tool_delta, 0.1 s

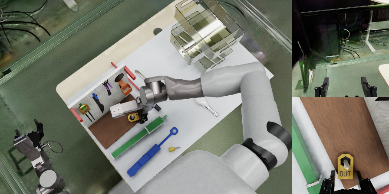R -31 1174 294, -22 97 -7, -27 1 96, 44. L -463 1087 224, -51 27 81, 85 3 53, 70. Camera 1206, 0 95 31, 100 0 0

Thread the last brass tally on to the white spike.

R502497490499502500501
